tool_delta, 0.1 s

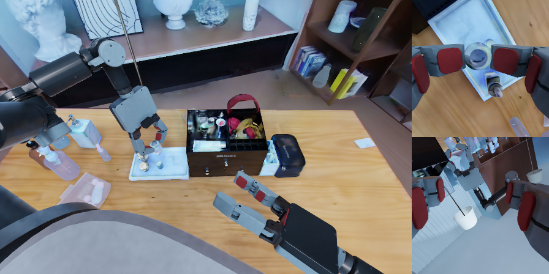R 59 492 215, -81 -1 59, -50 -52 -69, 106. L -214 685 477, 21 96 -16, -56 -2 -83, 5. Base. Head 27 52. Camera 790, -1 79 62, 100 1 0

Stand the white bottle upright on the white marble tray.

R500500500 L485490490502494505495 B500500500 E499500
